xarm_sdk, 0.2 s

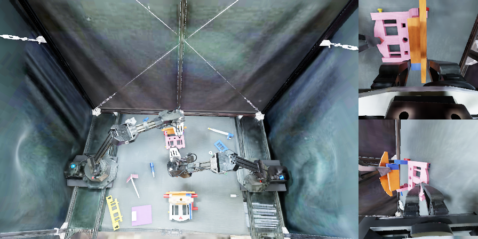R 163 11 26, 83 -7 -55, -55 -19 -81, 0. L 262 -6 98, 9 1 -100, 99 11 9, 28. Camera -262 9 1215, 47 -1 -88, 2 -100 2
right.set_servo_cartesian([162.9, 11.4, 26.3, -124.0, -11.6, -87.5])
right.set_gripper_position(0)
left.set_servo_cartesian([262.4, -5.8, 97.7, 175.0, 0.1, 96.4])
left.set_gripper_position(380)

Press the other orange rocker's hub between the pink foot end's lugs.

right.set_servo_cartesian([163.0, 10.5, 24.1, -124.5, -12.0, -87.7])
left.set_servo_cartesian([263.6, -5.7, 92.8, 174.8, 0.1, 96.3])
left.set_gripper_position(0)
